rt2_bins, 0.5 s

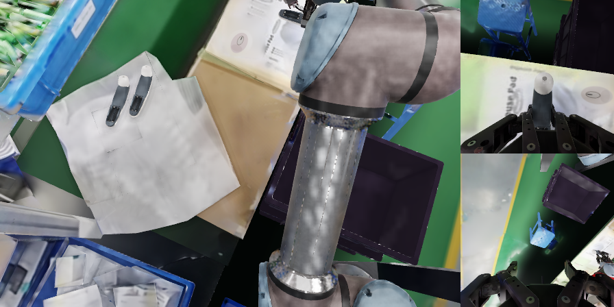R 373 -303 533, 49 -1 -87, -1 100 -1, 88. L 786 275 58, 0 0 -100, -96 28 0, 33. Camera 111 487 912, 27 2 -96, 2 -100 -1

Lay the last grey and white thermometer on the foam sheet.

0 128 128 128 128 128 128 0 82 223 137 127 128 190 254
